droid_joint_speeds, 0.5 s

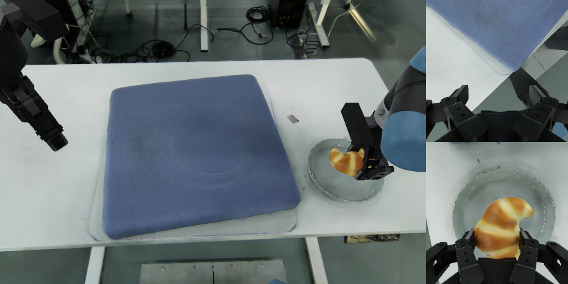R joints -212 -102 125 -113 -90 -122, 388 -337 70, 1 0 -100, 100 0 1, 55. L joints -205 -115 99 -73 -91 19, 320 245 301, -1 -1 -100, -69 -72 1, 85. Camera 70 9 613, 57 -2 -82, -2 -100 1

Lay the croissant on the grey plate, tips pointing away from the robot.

[0.00, 0.00, 0.00, 0.00, 0.00, 0.00, 0.35, 0.00, 0.00, 0.00, 0.00, 0.00, 0.00, 0.00]
